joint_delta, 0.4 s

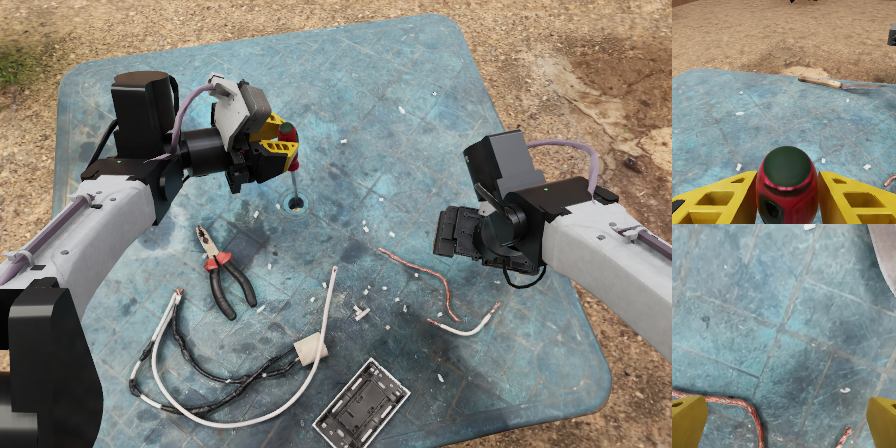R joints 3 91 57 -40 8 26, 327 -252 77, 28 -12 -95, -40 -92 0, 79. L joints -13 125 92 -1 62 31, 493 -8 174, 20 -94 -27, -98 -20 -1, 29. Camera 99 3 698, 44 -9 -90, -20 -98 0

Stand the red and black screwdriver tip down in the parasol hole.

R586485531380472710515 L503583435636514512471
